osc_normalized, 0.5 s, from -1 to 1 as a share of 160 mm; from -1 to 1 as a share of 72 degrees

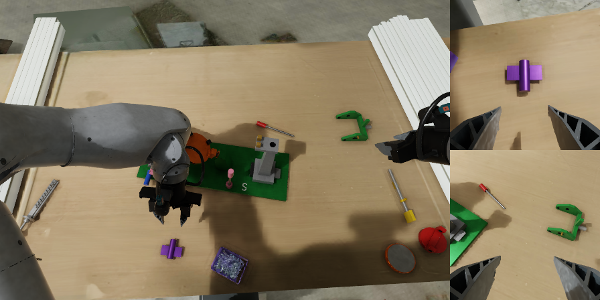R 371 -360 235, 54 19 -82, 34 -94 0, 50. L 262 137 73, -48 9 -87, 18 98 0, 44. Camera 101 15 757, 46 -2 -89, -5 -100 0

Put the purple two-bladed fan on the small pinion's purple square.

[0.000, 0.000, 0.000, 0.000, 0.000, 0.000, -0.21, -0.092, 0.019, -0.167, -0.007, 0.005, 0.000, 0.04]
